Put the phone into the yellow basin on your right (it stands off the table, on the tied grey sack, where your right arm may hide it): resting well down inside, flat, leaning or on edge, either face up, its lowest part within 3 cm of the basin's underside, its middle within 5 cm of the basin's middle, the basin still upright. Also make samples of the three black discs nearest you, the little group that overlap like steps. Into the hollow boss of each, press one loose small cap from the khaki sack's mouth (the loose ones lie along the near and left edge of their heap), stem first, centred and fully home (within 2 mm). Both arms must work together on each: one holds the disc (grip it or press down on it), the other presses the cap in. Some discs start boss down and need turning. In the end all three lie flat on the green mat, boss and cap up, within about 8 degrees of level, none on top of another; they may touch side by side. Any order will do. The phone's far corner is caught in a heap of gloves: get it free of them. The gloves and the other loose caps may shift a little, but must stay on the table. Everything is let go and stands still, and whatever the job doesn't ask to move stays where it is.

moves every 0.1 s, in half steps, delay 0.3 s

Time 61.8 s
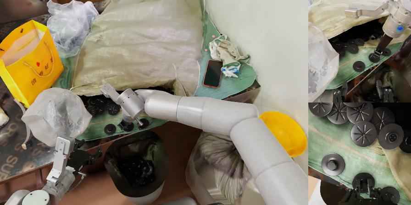C561 R469716342482597518572501569015e550626303 L443689310527550582595500468062e394640185

hold
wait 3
R500500498500500498514
R500500498500500498514
R500500500500500498511
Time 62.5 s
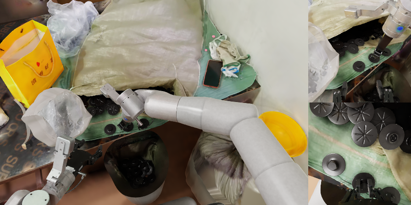C561 R468716342482597517572501569015e549626303 L443689310527550582595500468062e394640185

hold
hold
hold
hold
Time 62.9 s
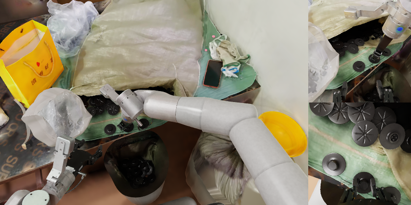C561 R468716341483597517573501569028e549626303 L443689310527550582595500468062e394640185

R502474500
R504450501
R516448511503514507512
R533462517504526509512
R550478516504534509509
R553486512504536509500
